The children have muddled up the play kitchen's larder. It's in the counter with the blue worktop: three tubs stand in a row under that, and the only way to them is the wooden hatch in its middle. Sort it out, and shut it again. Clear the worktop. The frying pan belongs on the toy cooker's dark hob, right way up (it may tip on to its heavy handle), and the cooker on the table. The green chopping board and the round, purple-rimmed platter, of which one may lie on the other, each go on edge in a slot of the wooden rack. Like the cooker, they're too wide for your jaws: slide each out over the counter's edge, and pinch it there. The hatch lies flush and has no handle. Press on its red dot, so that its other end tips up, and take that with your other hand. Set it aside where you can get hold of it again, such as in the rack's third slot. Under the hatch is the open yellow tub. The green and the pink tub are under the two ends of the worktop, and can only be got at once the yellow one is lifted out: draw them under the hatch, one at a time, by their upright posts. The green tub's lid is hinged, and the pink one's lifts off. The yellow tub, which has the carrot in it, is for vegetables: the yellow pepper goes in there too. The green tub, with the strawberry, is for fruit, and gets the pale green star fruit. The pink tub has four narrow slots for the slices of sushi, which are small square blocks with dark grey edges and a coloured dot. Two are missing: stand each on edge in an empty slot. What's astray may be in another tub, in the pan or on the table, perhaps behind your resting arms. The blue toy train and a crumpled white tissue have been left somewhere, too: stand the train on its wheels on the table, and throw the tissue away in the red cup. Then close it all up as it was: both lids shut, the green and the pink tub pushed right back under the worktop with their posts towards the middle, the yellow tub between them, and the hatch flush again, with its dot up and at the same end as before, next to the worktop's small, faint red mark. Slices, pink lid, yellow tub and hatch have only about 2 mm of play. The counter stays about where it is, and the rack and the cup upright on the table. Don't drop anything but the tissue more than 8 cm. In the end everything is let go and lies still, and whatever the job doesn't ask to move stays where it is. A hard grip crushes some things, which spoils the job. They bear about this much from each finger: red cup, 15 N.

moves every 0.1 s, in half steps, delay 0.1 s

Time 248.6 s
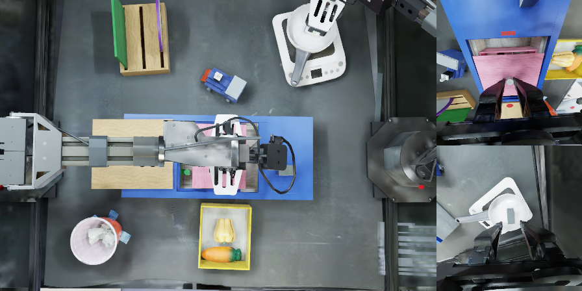C587 R559690331500600500535500594039 L503688255497600499498499400015

L502478500
L500478498
L500478498
L502478500
L502480500
L500482498
L502478500
L500480498
L502480500
L502478500
L502480500
L502480500
L500480498
L500480500
L502480500
L502482500
L500480500
L500480500
L500482500
L500482498
L500482500
L500486500
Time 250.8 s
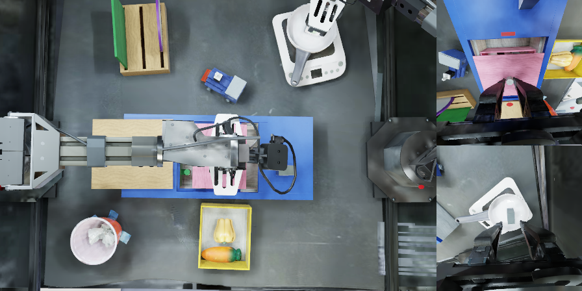C587 R559690331500600500535500594039 L504686255499600499498499400015

L500494500
hold
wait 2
R507520497500496500500 L490472500
R511542494500490500500 L480442499
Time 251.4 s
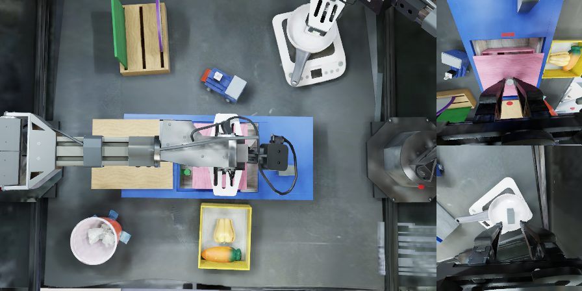C587 R559691331500600500535500594039 L504684255500600499498499400015

R511534494500492500500 L484448501
R507534497 L465462502
R504538501 L443474502
R504538501 L439480502
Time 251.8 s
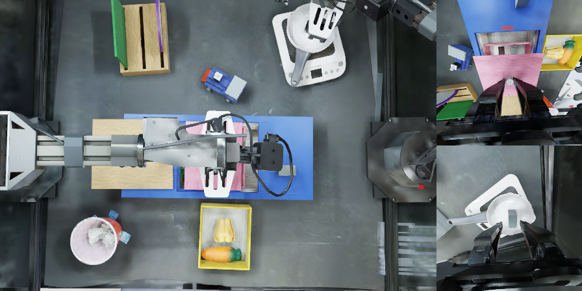C587 R560697330500600501531499595039 L499676255500600499498499400015

R504522503 L431490502
R504508501 L422498503
R504502501 L418498504
R504502501500500500461 L416498504
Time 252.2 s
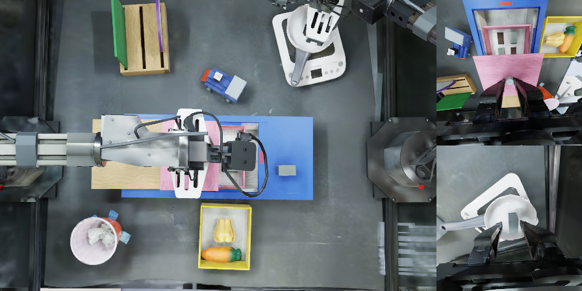C587 R560701330500600501531499595039 L487672255501600499498499400015

R504500501500500500461 L414500503
R504500503500500500476 L416504506501502506490
R502500502500500500481 L416504504501502506490
R504500501500500500481 L414504503499500506490
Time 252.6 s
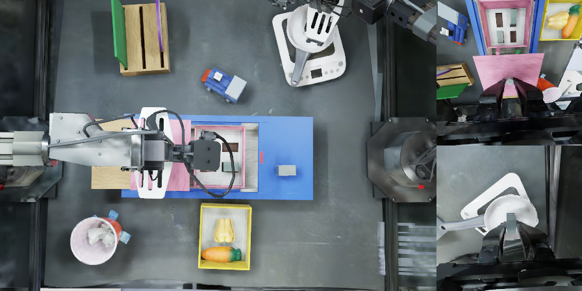C587 R560701330500600501531499595020 L473669255502600499498499400015

R504500503500500500481 L416506506499500506490
R504500503 L416506506501500506490
R504500501 L416506506501500506490
L416508506501502508490
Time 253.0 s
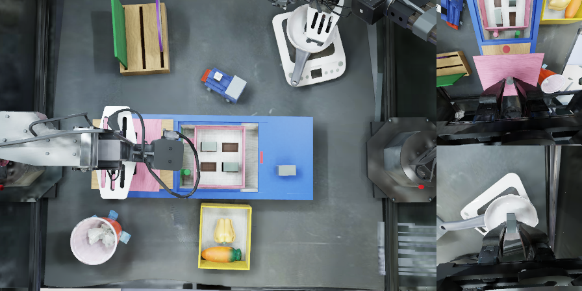C587 R560701330500600501531499595020 L458667255503600499498499400015

R501470504 L446512505501500508490
R501440506 L473516503501500508490
R498438510 L489520504501500508490
R491428507 L493520505500500510490
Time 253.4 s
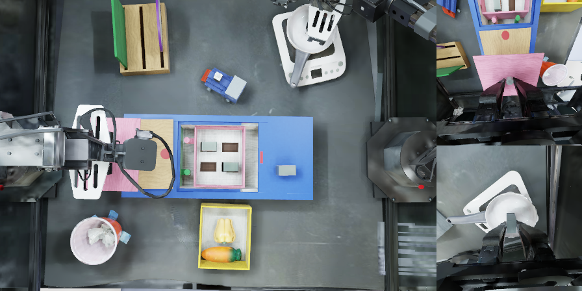C587 R560697329502600499531501595020 L450666255504600499497500400015

R486420500 L495520503500500510490
R469422478 L497518504501500508490
R456438462 L497520504501500508490
R453452455 L497520504501500508490
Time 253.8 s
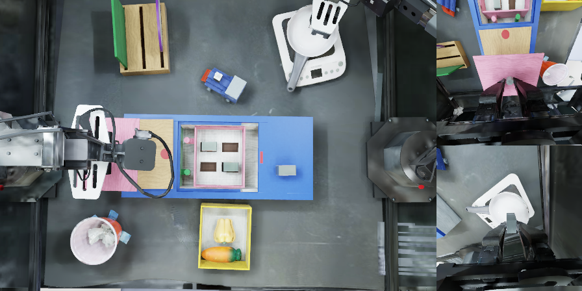C587 R558687327502600499532501595020 L450666255503600500497500400015

R460462461 L497520504499500508490
R467466470 L497520504499500508490
R474470477 L499518504501500508490
R475472479 L499518506501500508490
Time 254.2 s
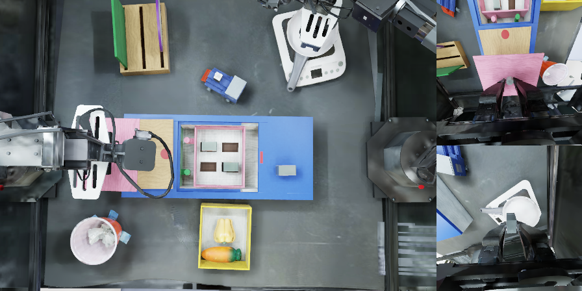C587 R553684320502600499531501595020 L450666255503600499497499400015

R478474484 L497520504501500508490
R480476486 L497518504501500508490
R481478491 L497518504499498508490
R482478489 L499520504499500508490
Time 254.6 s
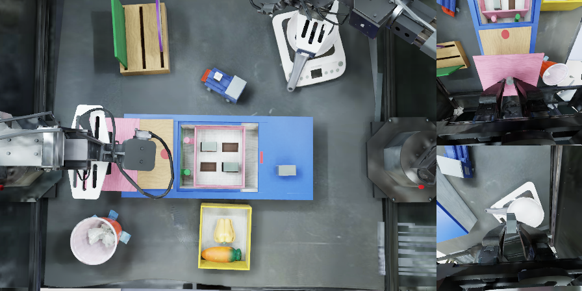C587 R550682317502600499531501595021 L450666255503600499497500400015

R482476489 L499520504501500508490
R483478491 L499520506501498508490
R487480496 L497518504501498508490
R490482500 L497518504501500508490
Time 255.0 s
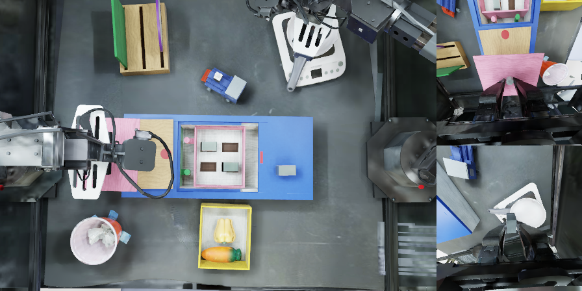C587 R549682315502600499531501595021 L450666255503600499497500400015

R492482501 L497518504501500508490
R492482501 L497520504500500510490
R491484503 L497520504500500510490
R492484501 L497518504499498508490
R489482502 L497518504499498508490
R492484501 L499520504501498508490
R491482503 L499520504501498508490
R492484501 L499518506501500508490
R491484503 L499520504501500508490
R491484503 L499520504501500508490
R491484503 L497520504500498510490
R492484501 L497520504499498508490
R491484503 L499518504499500508490
R492486501 L499518504501500508490
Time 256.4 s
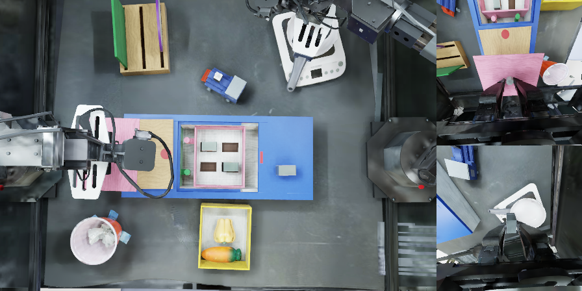C587 R549681315502600499531500595021 L450666255503600499497500400015

R494488501 L499518504501498508490
R494488501 L499518504501498508490
R494488501 L499520504501500508490
R494488501 L497520504501500508490
R494488501 L499520504501500508490
R496492501 L499520504501500508490
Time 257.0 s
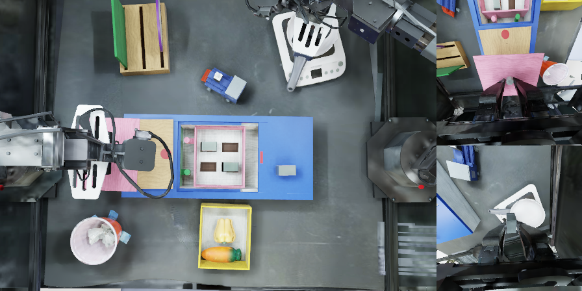C587 R548680315501600500531500595021 L450666255503600500497500400015

R496494499 L497518504501498508490
R496494499 L497518504501498508490
R496494499 L497520504500500510490
R478492476502496498490 L485522504500500510490
R462494451505492495490 L473524503498500510490
R449494432505486493490 L465524504501498508490
R462496449505488495490 L473522505501498508490
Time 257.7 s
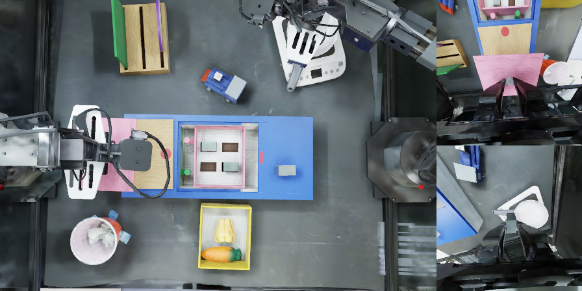C587 R545680310503600501529498596021 L447666255503600499497500400015

R463496453505490495490 L471522505501500508490
R461498453505492493490 L469522505501498508490
R454500437506488491490 L462524506500498510490
R462502449503490492490 L471522505500500510490
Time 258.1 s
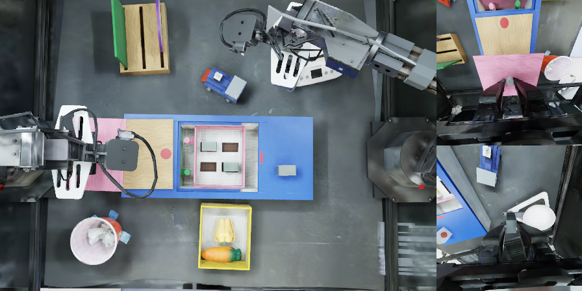C587 R538679301506600504523494597021 L442667255504600499497500400015

R462504449504490490490 L483522503498500510490
R460504450506490491490 L493520505500498510490
R452504439506488491490 L495520505500498510490
R462502449505490493490 L497520506500498510490
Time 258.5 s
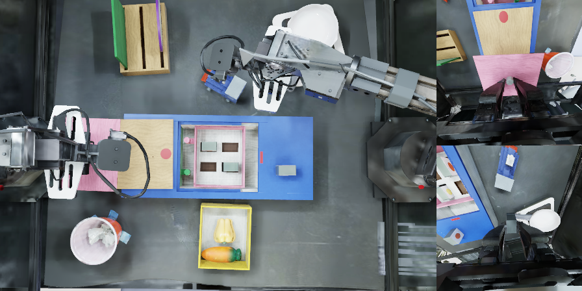C587 R531679291510599507517491598021 L440667255504600499496500400015

R464502449505490493490 L497520506500498510490
R462502449506490491490 L495520505500498510490
R454502439506488491490 L495520505500498510490
R464502449503490492490 L497520506500500510490
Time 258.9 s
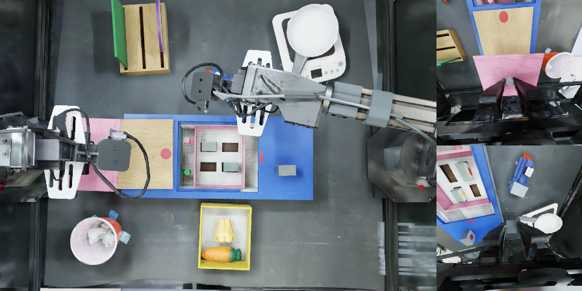C587 R524679282514598510511488599021 L440667255504600499496500400015

R464502451505490493490 L497520504500500510490
R460504448506490491490 L497520504500498510490
R452504437506488491490 L495520505500498510490
R466504451505490493490 L497520506500498510490
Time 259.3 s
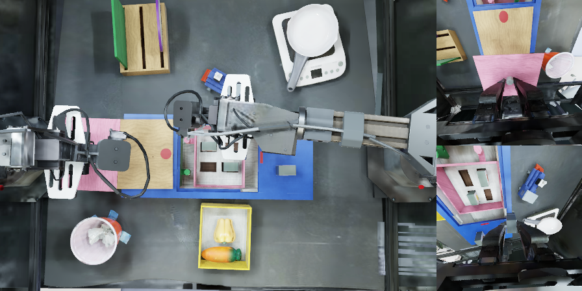C587 R517679272518597514504485599021 L440667255504600499496500400015

R474520461505492495490 L497518504498498510490
R475536467505496495490 L497520506500498510490
R478550474 L497520506500498510490
R485554479 L497520506500498510490
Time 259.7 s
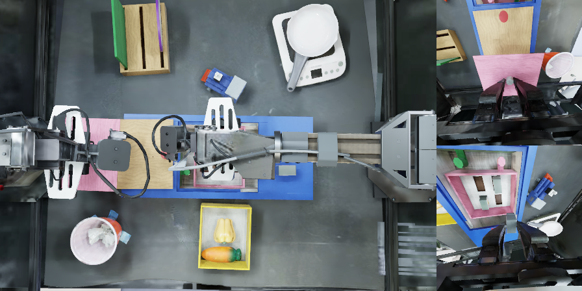C587 R512683265521596516499483599021 L440667255504600499497499400015

R490548488 L497520504500498510490
R499542494 L497520506500498510490
R501538496 L497520506500500510490
R503532496 L497520504500498510490
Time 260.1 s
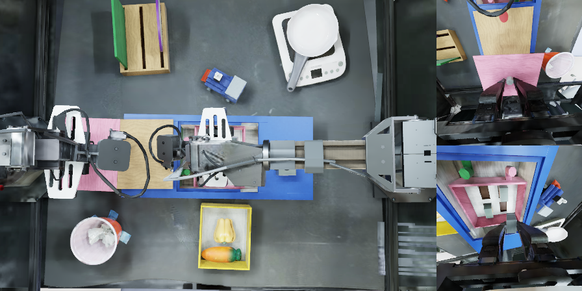C587 R509691262520596517499483599021 L440667255504600499497500400015

R503526494 L497520506500498510490
R503524494 L497520506500498510490
R503522494 L497520504500498510490
R505524497 L497520504500498510490
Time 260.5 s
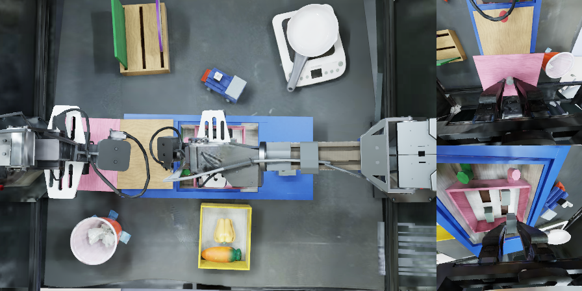C587 R509694262520596517499483599021 L440667255504600499497500400015

R505522497 L497518506500498510490
R507518497 L497518506500498510490
R507510497 L497520504500498510490
R506506499 L497520504500498510490
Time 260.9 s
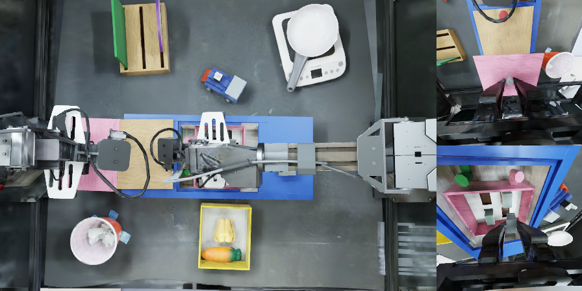C587 R509697261520596517499483599021 L440667255504600499497500400015

R508506499 L497520506500498510490
R506506499 L497520504500500510490
R506506499 L497520506500498510490
R506508499 L497520504500498510490
R506506499 L497520504500498510490
R506504499 L497520504500500510490
R504504501 L497520506500498510490
R504504501 L497520504500500510490
R504504499 L497520504500500510490
R502504498 L497520504500498510490
R504502499 L499518504501498508490
R504504501 L497520504498498510490
R504502501 L497520504500500510490
R504502501 L497518506500498510490
R504504501 L497520506500498510490
R502504498 L497520506500498510490
L497520506500498510490
L497520506500498510490
L497520506500498510490
L497520506500498510490
L497520504500498510490
L497520504500498510490
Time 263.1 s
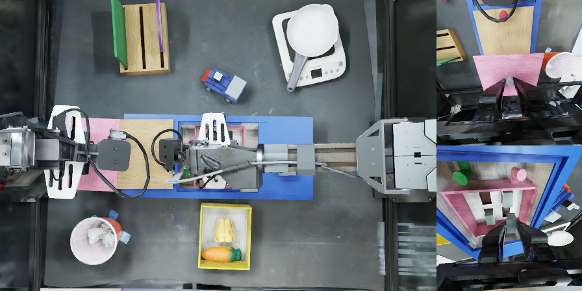C587 R510697261521596517498483598021 L440667255504600499497500400015

L497520506500498510490
L497520506500498510490
R504504499 L499518504501498508490
R508510499 L497520504500498510490
R508508499 L497520506500498510490
R508506499 L497520504498498510490
R508504499 L497520504500500510490
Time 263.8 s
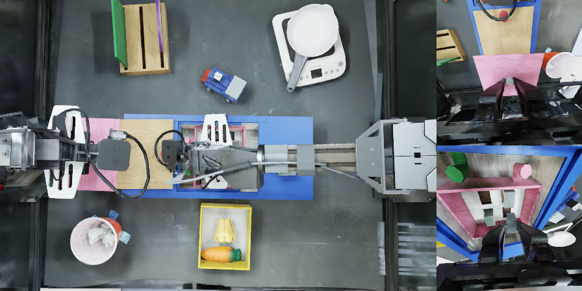C587 R511700261522596517498483598021 L440667255504600499497500400015

R506502499 L497520504500498510490
R502502498 L497520506500498510490
R498502500 L497520506500498510490
L499518504501500508490
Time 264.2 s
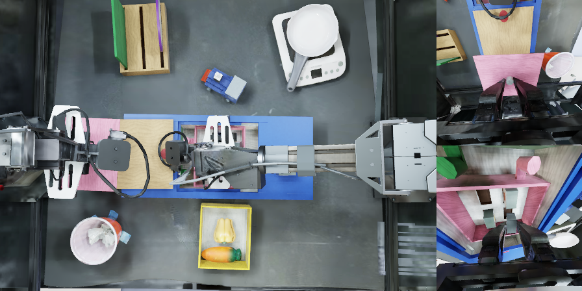C587 R512703261523596517498483598021 L440667255504600499497500400015

R498500500 L497520506500498510490
R500506502 L497520506500498510490
R500506502 L497520504500500510490
R498508502 L497520504500500510490
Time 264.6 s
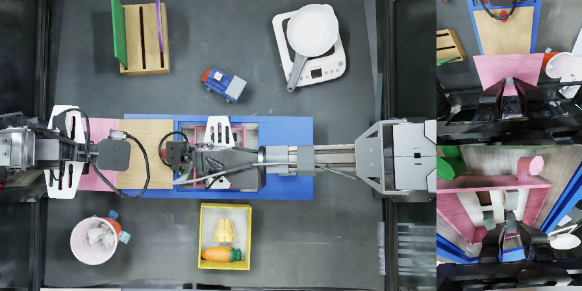C587 R512704261522596517498483598021 L440667255504600500497500400015

R500512502 L497518504498498510490
R500510502 L497520504498498510490
R500500500 L497520504500498510490
R500500500 L497520506500498510490
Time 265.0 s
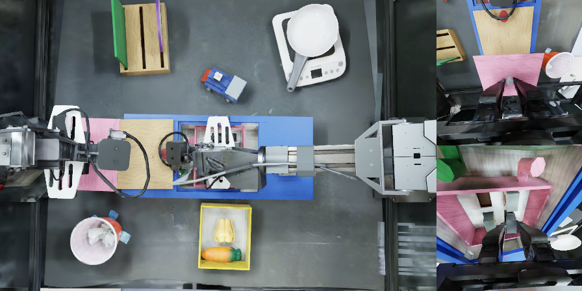C587 R512705261521596518498482598021 L440667255504600499497499400015

R502500498 L497520504500500510490
R500496500 L497518504500500510490
R502494498 L497520504500500510490
R502496498 L497520504500498510490
R495494495 L497518504500498510490
R491496492 L497520504500500510490
R486500489 L497520504500500510490
R482500489 L497520504500500510490
R480500488 L499518504501498508490
R480500488 L497520504500500510490
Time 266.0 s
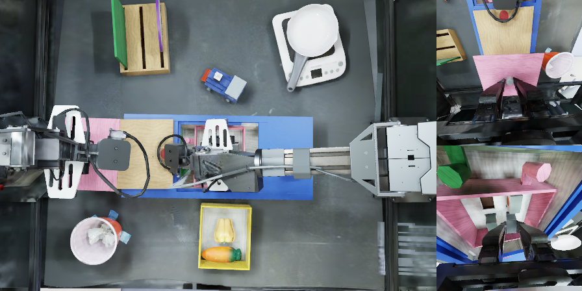C587 R511705260522596518498482598021 L440667255504600499497499400015

R483500491 L499520504500500510490
R487502492 L497520504500500510490
R493506495490500512490 L497520504500498510490
R495508495484500522490 L497520504500498510490
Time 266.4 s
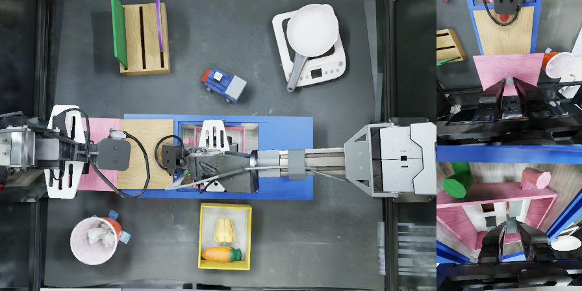C587 R510706259522596518499482598021 L440667255504600499497500400015

R497508495479502527490 L497520504500500510490
R499508496477502526490 L497520504500500510490
R500506500480502521490 L499520504500500510490
R500504500485502518490 L497520504500498510490
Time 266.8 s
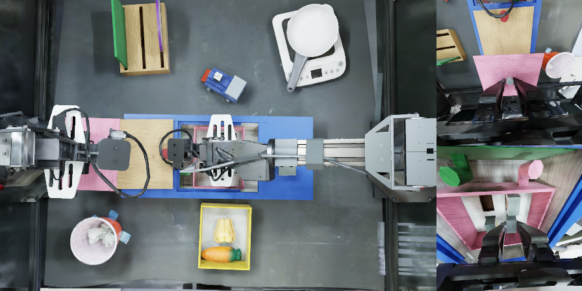C587 R510707259509599508501492600021 L440667255504600499497500400015

R506506503488500512490 L497520504500498510490
R505504505490500512490 L497520504500500510490
R506502503493500507490 L497520504500500510490
R506500503 L497518504501500508490
